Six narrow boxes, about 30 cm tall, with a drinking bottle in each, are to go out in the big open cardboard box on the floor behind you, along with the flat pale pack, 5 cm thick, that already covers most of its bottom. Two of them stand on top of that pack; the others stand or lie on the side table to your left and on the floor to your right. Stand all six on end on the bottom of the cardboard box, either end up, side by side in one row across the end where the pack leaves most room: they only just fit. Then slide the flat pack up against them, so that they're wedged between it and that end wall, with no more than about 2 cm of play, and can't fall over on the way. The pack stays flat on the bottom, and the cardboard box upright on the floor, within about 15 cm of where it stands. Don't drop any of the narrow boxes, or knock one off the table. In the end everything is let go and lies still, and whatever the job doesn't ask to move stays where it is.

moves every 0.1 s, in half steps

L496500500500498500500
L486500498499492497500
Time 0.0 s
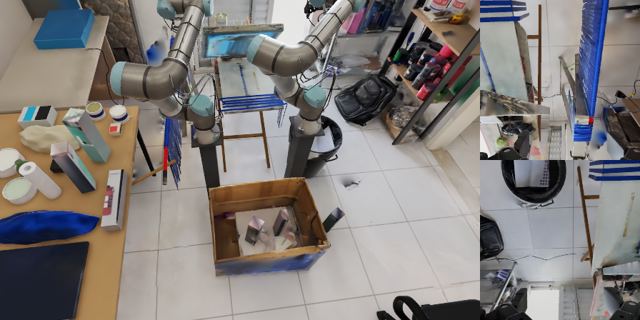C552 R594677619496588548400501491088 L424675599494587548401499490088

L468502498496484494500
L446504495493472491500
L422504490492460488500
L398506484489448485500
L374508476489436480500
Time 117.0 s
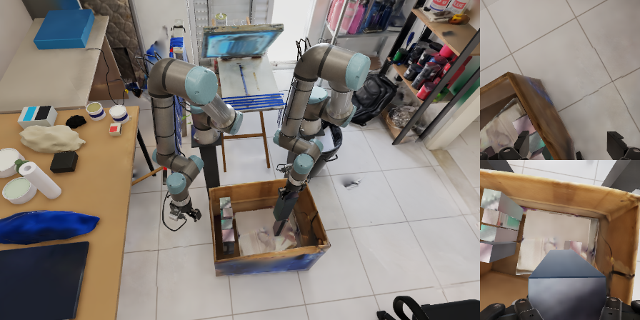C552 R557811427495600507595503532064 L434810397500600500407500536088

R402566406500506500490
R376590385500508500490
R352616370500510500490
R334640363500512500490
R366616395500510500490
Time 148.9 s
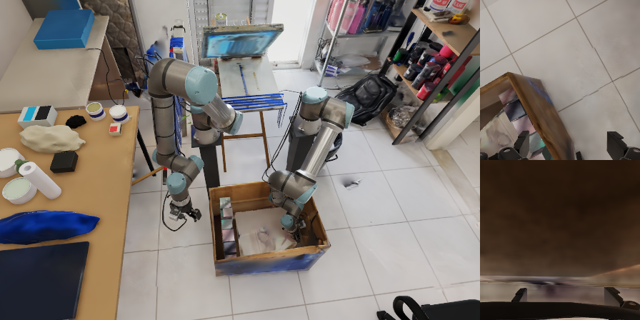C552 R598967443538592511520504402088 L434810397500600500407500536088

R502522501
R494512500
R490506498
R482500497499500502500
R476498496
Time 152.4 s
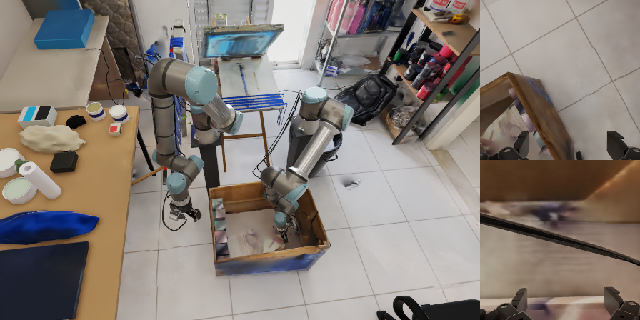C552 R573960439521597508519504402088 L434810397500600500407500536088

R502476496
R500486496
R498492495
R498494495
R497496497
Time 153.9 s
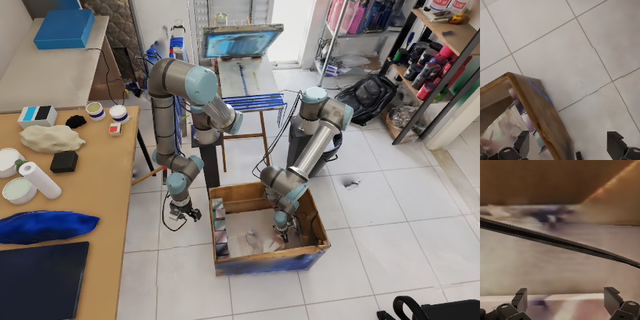C552 R572956438521598508519503402088 L434810397500600500407500536088

R449394455498498514500
R431346442497498518500
R420300433495498524500
R416256431495498528500
R435300447495498522500
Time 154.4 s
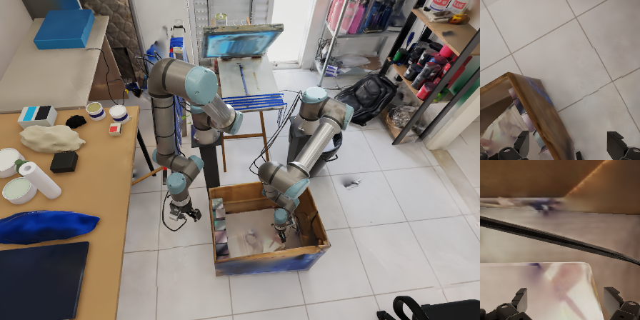C552 R562933429511599506520504402088 L434810397500600500407500536088

R439274453495498524500
R446248463494498526500
R459294474495498522500
R464262483495498524500
R473240498494500526500
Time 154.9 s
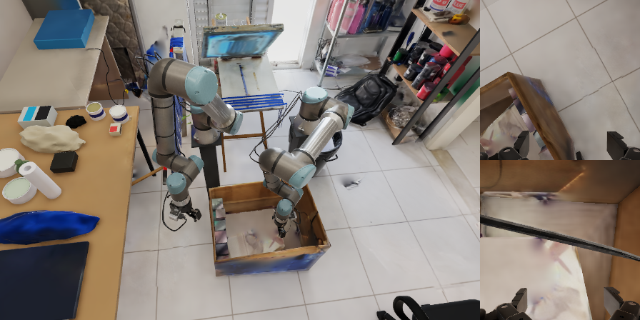C552 R554899424499600503521504402088 L434810397500600500407500536088

R482290501495500522500
R488268514495500524500
R497262529494500526500
R504248543492500525500
R506302537494500521500
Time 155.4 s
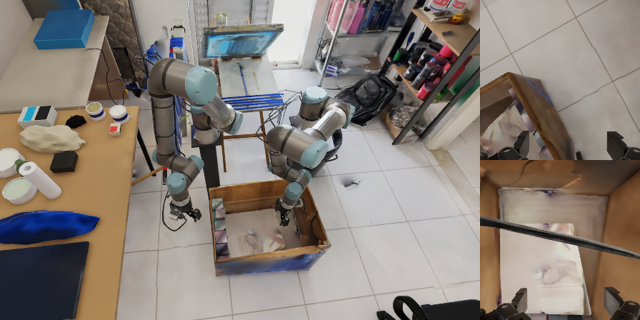C552 R552863426486599500520503402088 L434810397500600500407500536088

R512312544494502519500
R515334547495502517500
R517352548496502516500
R514384540495500513500
R510422528496500509500
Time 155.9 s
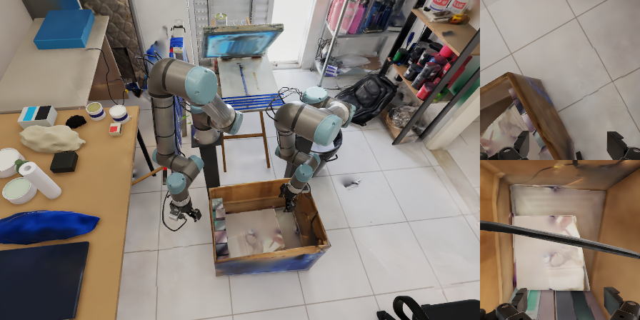C552 R554839433478597498519502402088 L434810397500600500407500536088

R506454518
R505476509
R502488505
R501494503
hold
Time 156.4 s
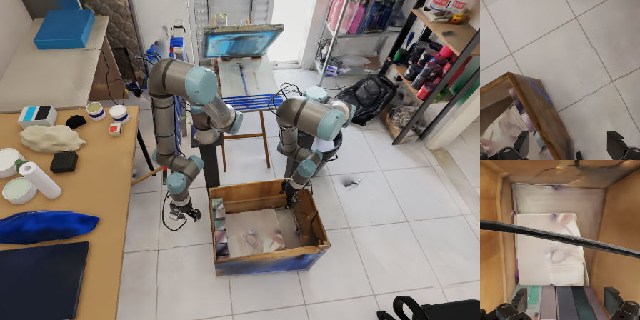C552 R555835434476597497520502402088 L434810397500600500407500536088

hold
hold
hold
hold
hold
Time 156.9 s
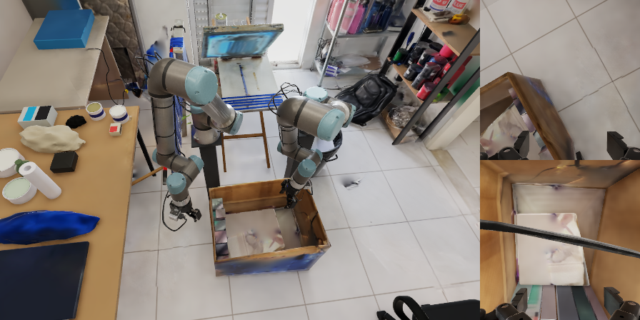C552 R555835434475597497520502402088 L434810397500600500407500536088

hold
hold
hold
hold
hold
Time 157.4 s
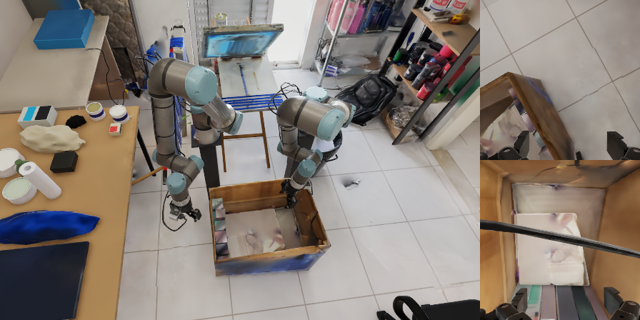C552 R555835434475597497520502402088 L434810397500600500407500536088

hold
hold
hold
hold
hold
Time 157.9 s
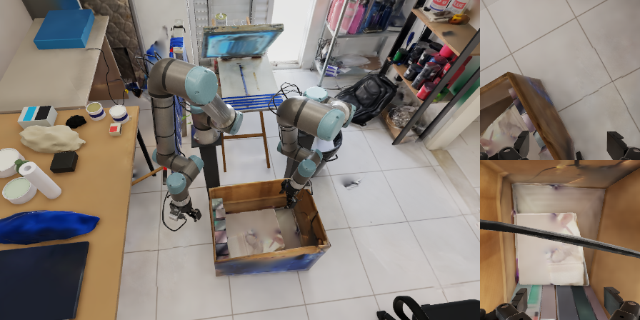C552 R555835434475597497520501402088 L434810397500600500407500536088

done
